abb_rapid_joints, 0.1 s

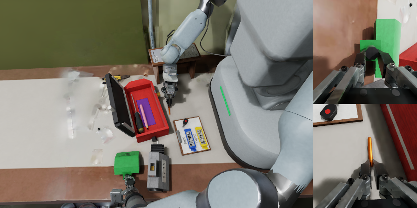R joints -58 49 -20 78 -9 -1 -39, 270 -119 11, 5 55 -83, 100 -1 6, 7. L joints 17 -53 68 -31 -104 30 41, 508 260 47, 25 -63 -73, 0 -76 65, 20. Camera 379 439 911, -3 -54 -84, -100 8 -1
T_ROB_R: MoveAbsJ [-58.2,49.5,-19.9,78.4,-9.5,-0.7,-39.4], vmax, fine, tool0;
T_ROB_R: g_MoveTo 6.7;
T_ROB_L: MoveAbsJ [16.6,-53.3,68.0,-31.4,-104.4,30.0,40.6], vmax, fine, tool0;
T_ROB_L: g_MoveTo 19.9;

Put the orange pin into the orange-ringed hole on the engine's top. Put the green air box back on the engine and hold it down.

T_ROB_R: MoveAbsJ [-58.3,49.5,-19.9,78.3,-9.6,-0.5,-39.3], vmax, fine, tool0;
T_ROB_R: g_MoveTo 0.0;
T_ROB_L: MoveAbsJ [16.6,-53.3,68.0,-31.4,-104.4,30.0,40.5], vmax, fine, tool0;
T_ROB_L: g_MoveTo 0.0;
